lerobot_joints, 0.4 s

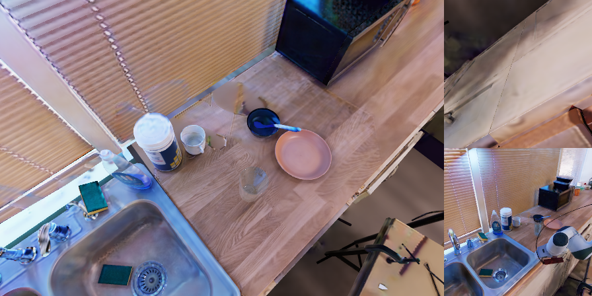R joints 13 -9 25 -148 -35 132 -24, 378 187 280, 25 -40 -88, 74 66 -9, 68. Camera 511 168 1025, 27 -35 -90, -79 -61 0
{"j1.pos": 12.9, "j2.pos": -9.1, "j3.pos": 25.3, "j4.pos": -147.8, "j5.pos": -34.7, "j6.pos": 131.9, "j7.pos": -24.5, "grip.pos": 86}

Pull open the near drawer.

{"j1.pos": 16.5, "j2.pos": -14.9, "j3.pos": 25.0, "j4.pos": -158.0, "j5.pos": -33.0, "j6.pos": 127.5, "j7.pos": -40.1, "grip.pos": 86}
